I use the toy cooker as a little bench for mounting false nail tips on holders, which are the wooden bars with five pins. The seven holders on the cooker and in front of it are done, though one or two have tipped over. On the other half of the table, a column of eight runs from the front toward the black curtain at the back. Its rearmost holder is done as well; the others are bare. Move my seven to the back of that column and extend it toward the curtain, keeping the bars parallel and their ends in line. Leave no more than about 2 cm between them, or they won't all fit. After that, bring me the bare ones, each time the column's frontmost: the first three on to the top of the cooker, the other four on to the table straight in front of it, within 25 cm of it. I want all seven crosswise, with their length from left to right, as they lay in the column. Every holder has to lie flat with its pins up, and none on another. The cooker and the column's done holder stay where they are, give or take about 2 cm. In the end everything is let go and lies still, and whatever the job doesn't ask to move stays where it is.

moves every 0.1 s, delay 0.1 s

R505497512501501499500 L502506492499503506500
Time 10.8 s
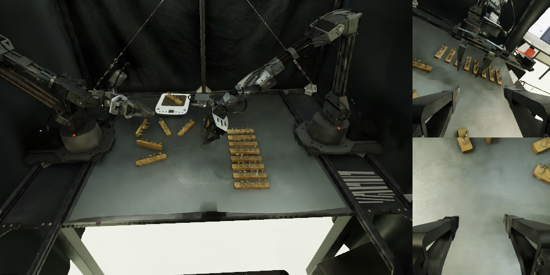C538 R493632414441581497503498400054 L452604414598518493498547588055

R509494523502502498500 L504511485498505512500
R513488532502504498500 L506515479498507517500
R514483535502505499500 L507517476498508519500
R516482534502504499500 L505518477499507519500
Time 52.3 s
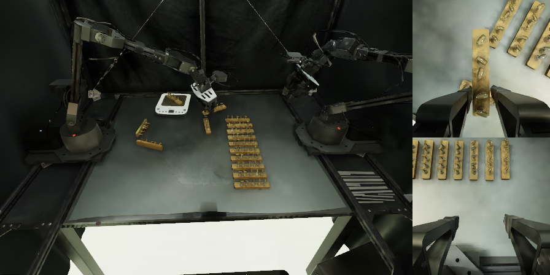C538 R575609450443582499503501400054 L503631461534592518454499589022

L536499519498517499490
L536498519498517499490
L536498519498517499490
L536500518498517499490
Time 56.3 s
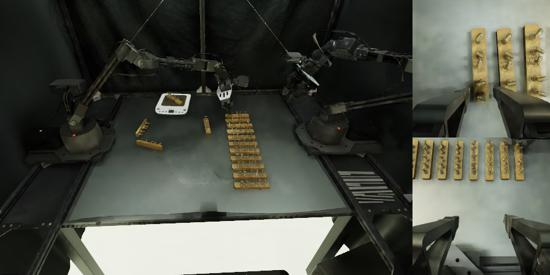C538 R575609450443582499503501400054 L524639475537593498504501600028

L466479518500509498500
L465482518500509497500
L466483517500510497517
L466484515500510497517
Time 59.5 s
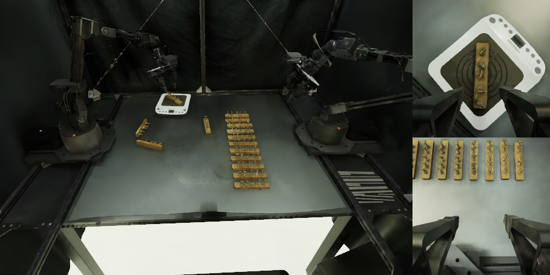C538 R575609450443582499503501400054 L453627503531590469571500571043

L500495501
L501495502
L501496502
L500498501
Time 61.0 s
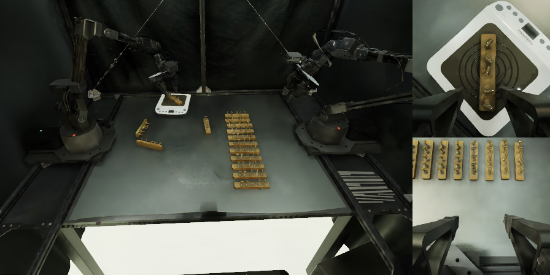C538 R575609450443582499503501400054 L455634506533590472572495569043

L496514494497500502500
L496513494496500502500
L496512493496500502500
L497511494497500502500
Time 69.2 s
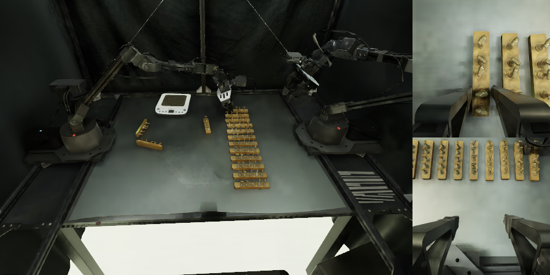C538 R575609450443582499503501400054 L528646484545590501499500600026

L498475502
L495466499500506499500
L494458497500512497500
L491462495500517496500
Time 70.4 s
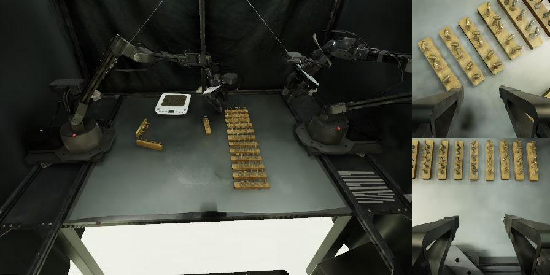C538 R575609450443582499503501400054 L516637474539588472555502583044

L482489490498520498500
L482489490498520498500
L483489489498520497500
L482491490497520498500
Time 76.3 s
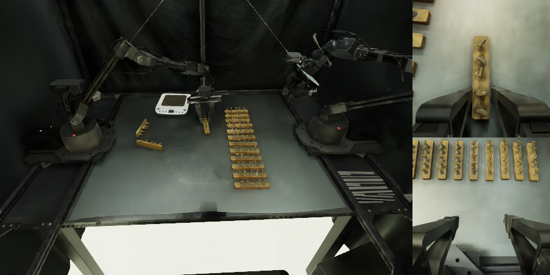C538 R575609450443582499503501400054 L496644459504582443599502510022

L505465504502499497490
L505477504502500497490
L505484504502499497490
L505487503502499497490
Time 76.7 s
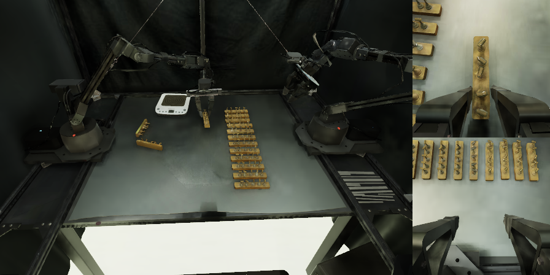C538 R575609450443582499503501400054 L496637459504582443599502510022

L505487503502499497490
L504487503502499497490
L504489503
L503493502
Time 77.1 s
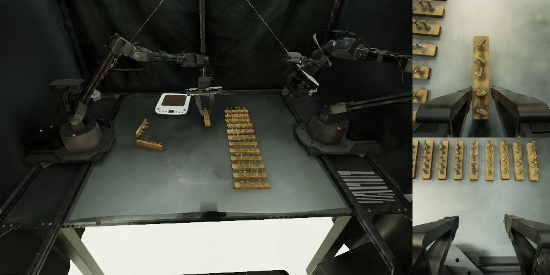C538 R575609450443582499503501400054 L497635459506583444599500511022

L502497501
hold
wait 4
L506500507500492500490
L512500513499484500490
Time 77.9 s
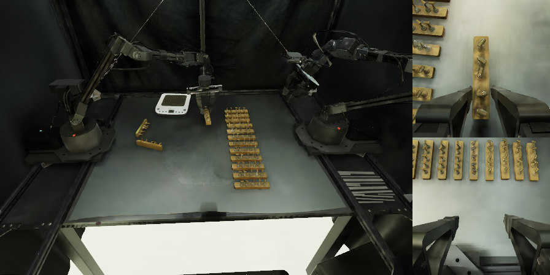C538 R575609450443582499503501400054 L498634460507583445599499512022

L516500518499478500490
L517501521499477500490
L517503522499477500490
L517503521500477499490
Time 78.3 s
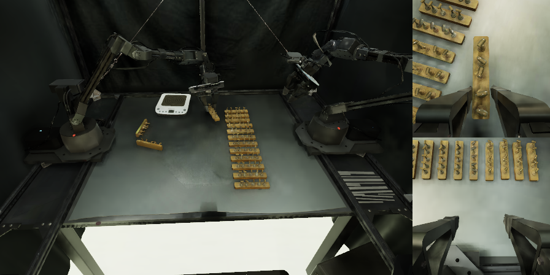C538 R575609450443582499503501400054 L503633465521583448593500537022

L516505521500476500490
L516506520499476500490
L515505520499477500490
L514505520499477500490
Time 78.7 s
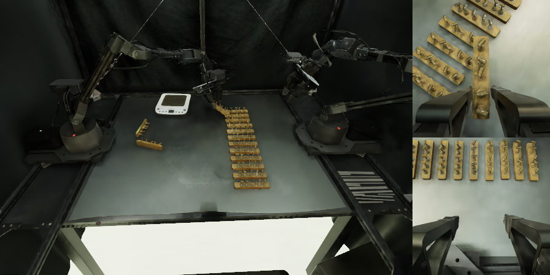C538 R575609450443582499503501400054 L510632472536583457578498562022

L514505521499476500490
L514505521499476501490
L514505520499476501490
L514504521500477500490
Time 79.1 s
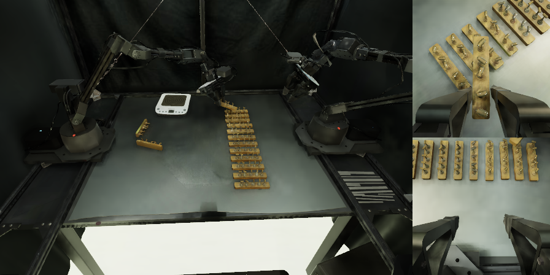C538 R575609450443582499503501400054 L516632479547583468557500582022

L516504521500477500490
L516503522500477500490
L517505520501478500490
L518508518501478500490
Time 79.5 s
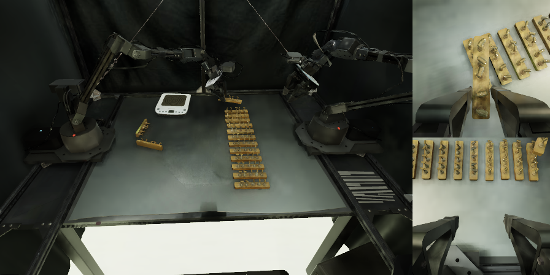C538 R575609450443582499503501400054 L520631487555582483529500596022

L518516515501480501490
L517522513500482501490
L512521510501488501490
L507521506501494501490
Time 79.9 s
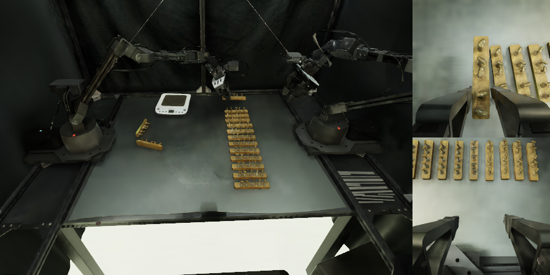C538 R575609450443582499503501400054 L526633493557582497504501600022

L504522502
L502522500501499501490
L502520499
L501520498
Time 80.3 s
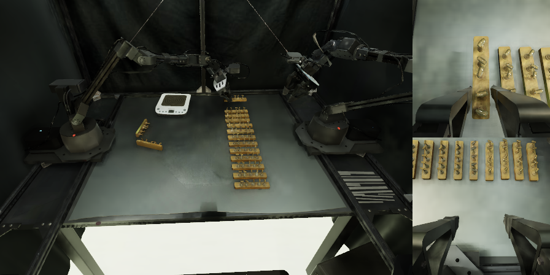C538 R575609450443582499503501400054 L527636495558582501499499600022

L499523497
L499524496
L498524496
L498522496
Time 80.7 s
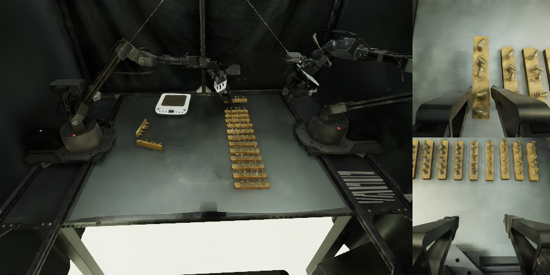C538 R575609450443582499503501400054 L528638495558581502498499600022

L497519495
L497517495
L498515496
L498515496
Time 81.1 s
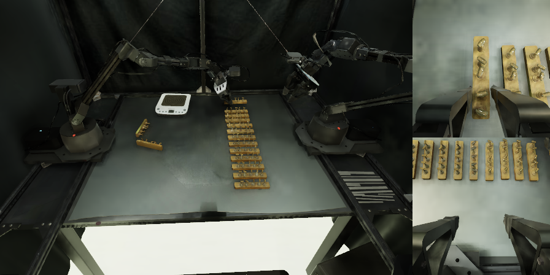C538 R575609450443582499503501400054 L528640495558581502498499600022

L498515496
L498512496
L499508497
L499504499
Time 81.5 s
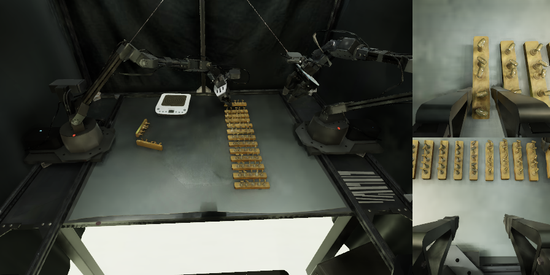C538 R575609450443582499503501400054 L528643494557582501499500600022

hold
hold
hold
L499504501500499500490
L498510501
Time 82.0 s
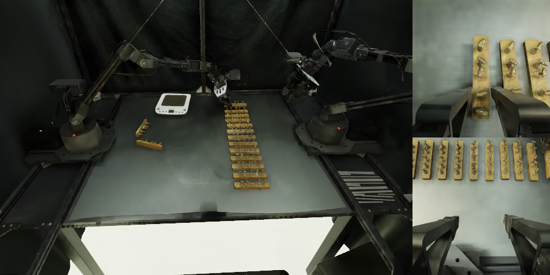C538 R575609450443582499503501400054 L527643494557582501499499600022

L498507501
L499504500
L499501500499499500514
L499501500499499500505
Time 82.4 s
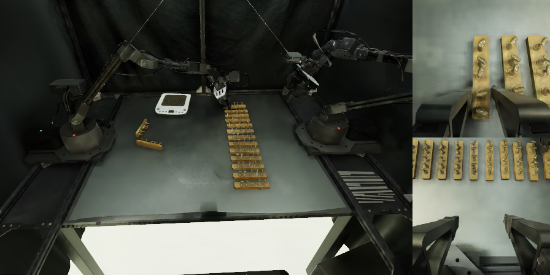C538 R575609450443582499503501400054 L527645494556583501499499600023

L500487500
L499474500
L492465498500496499500
L488456496501493497500
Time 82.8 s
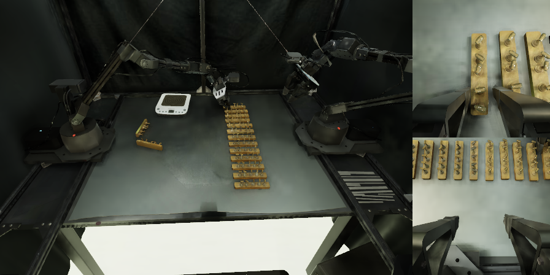C538 R575609450443582499503501400054 L525645493554584500498501600027

L479464490502489497500
L472477486502487497500
L468486484502486497500
L466489483502486498500
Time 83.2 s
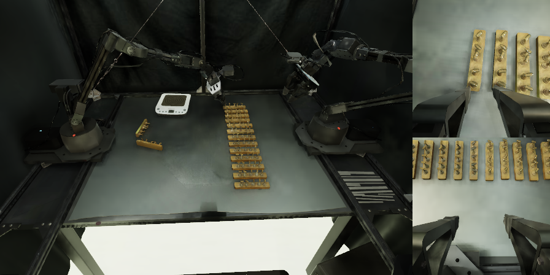C538 R575609450443582499503501400054 L517637489555583508484500599027

L465490484502486498526
L465491484502487498526
L466493484502487498515
L466494484502487498500
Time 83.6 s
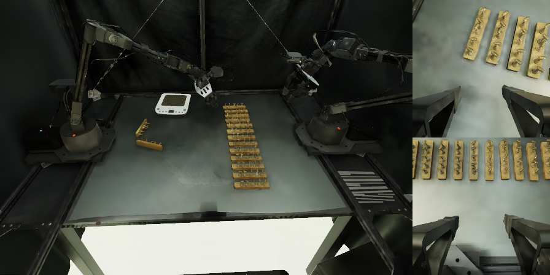C538 R575609450443582499503501400054 L505635483554582519466500594051

L467495485502488498500
L469496486503489499500
L472497488503490499500
L474498488503492500500
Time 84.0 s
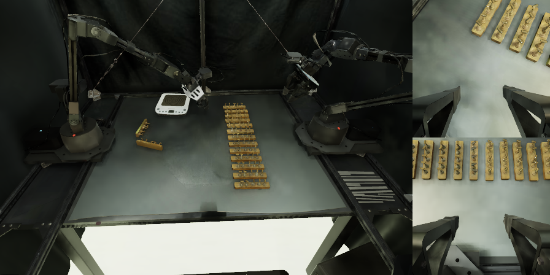C538 R575609450443582499503501400054 L494635477551581529450501587052

L474498489503493500500
L474498488502493500500
L472499488502492500500
L470500487502491500500
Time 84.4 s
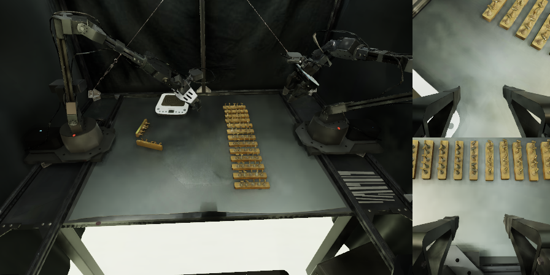C538 R575609450443582499503501400054 L485634472548580536439501580052

L467500486502490501500
L465501485503489501500
L462502485503488501500
L462502484503488501500
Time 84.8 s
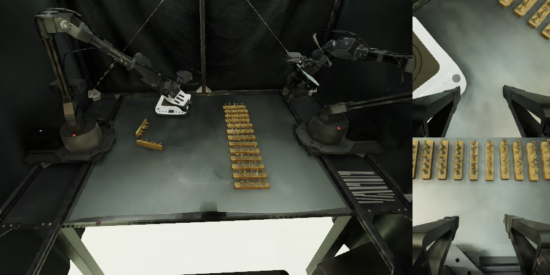C538 R575609450443582499503501400054 L474634467543579543428502569052

L462502485502488502500
L461503485502487502500
L461503486502486501500
L460504485502486501500
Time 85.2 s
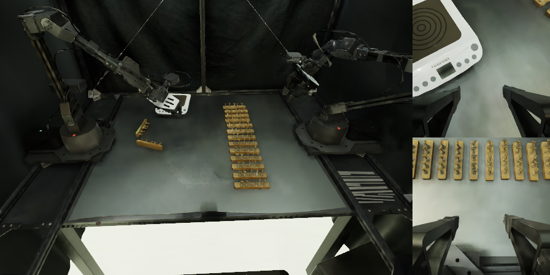C538 R575609450443582499503501400054 L461633460536579550417502556052

L461504485502487502500
L460504486502486502500
L460504486502486502500
L460504486502486502500
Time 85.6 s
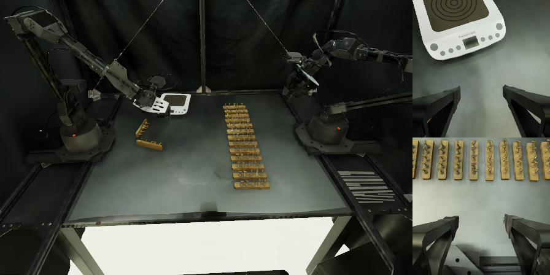C538 R575609450443582499503501400054 L449633453528578556409503541052

L471504492501491502500
L475504494502491503500
L475504494502491503500
L475504493502491503500
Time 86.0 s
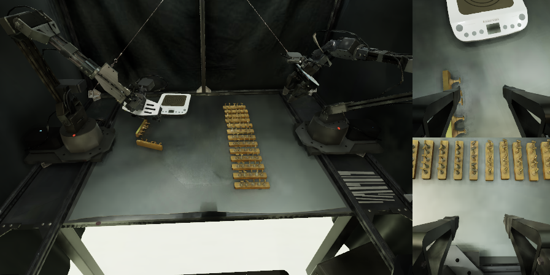C538 R575609450443582499503501400054 L440633449521578559405503530052

L482504497502495502500
L484504499502495502500
L485504499502495503500
L485503498502495503500
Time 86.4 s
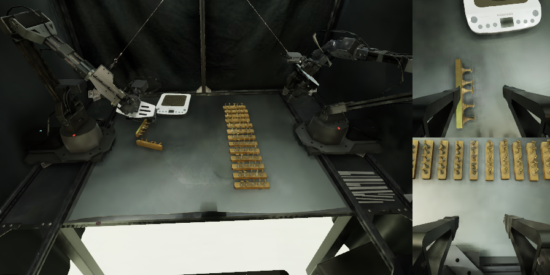C538 R575609450443582499503501400054 L435634446517578560403504523052

L486503499502496503500
L488503501502497502500
L489503501502497502500
L488503501502496503500
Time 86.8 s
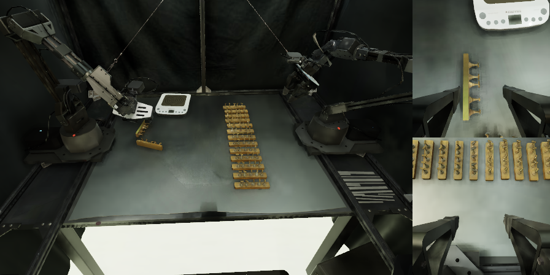C538 R575609450443582499503501400054 L432634445515578561402504519052

L488503500502497503500
L490503501502497503500
L493503502502499503500
L494503504502499503500
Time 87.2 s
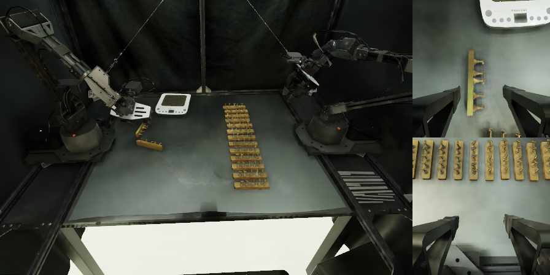C538 R575609450443582499503501400054 L430634444513578561401504516052

L495503504502499503500
L495503504502499503500
L495503504503499503500
L496502504502499502500
L498502502
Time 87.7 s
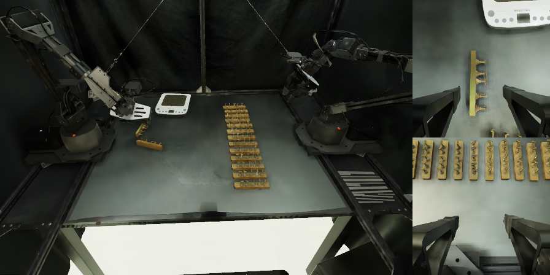C538 R575609450443582499503501400054 L430634444512578562401502516052

L499501501
hold
hold
hold
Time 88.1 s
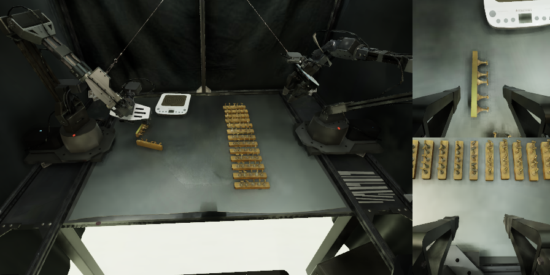C538 R575609450443582499503501400054 L429634444511577562401501516052

L500512501
L499525501
L499530500
L500528500
L500519501
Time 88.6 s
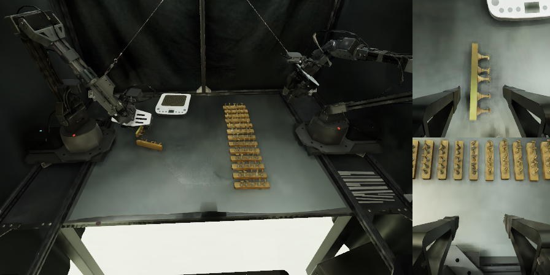C538 R575609450443582499503501400054 L429642444511577563401502515052

L500511501
L499505501
L499502501
hold
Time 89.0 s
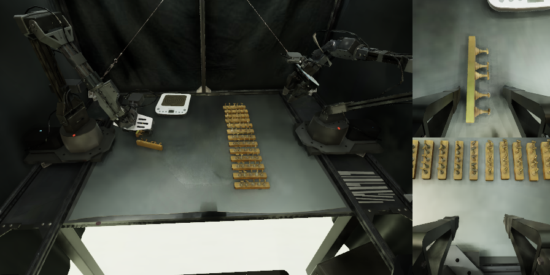C538 R575609450443582499503501400054 L430646444511577563401501516052

L498500501
hold
hold
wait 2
L500500500500500500460
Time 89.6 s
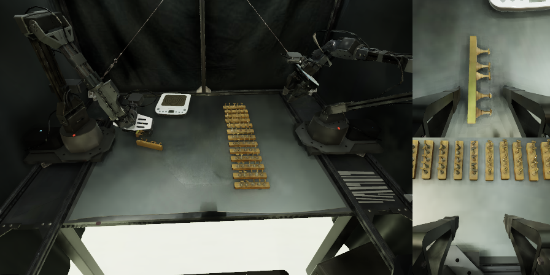C538 R575609450443582499503501400054 L429646445511577563401501516052

L501500500500501500460
L501500500500501500461
L500500500500500500474
L500500500500500500474
